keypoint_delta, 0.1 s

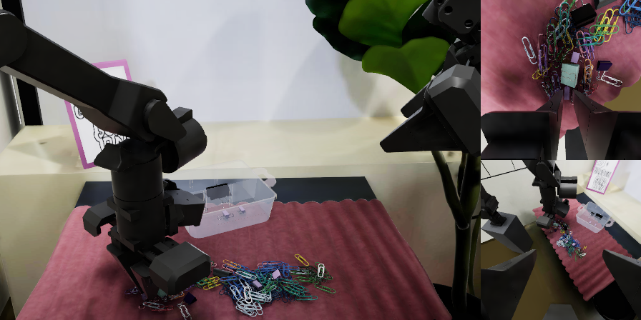R 154 190 449, -67 67 33, 45 0 89, 86. L -118 445 517, 0 100 0, 70 0 -71, 12. Camera 462, 0 45 89, 100 0 0

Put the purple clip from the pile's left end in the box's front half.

R500500500498500496502500504 L500501500491501509509501491
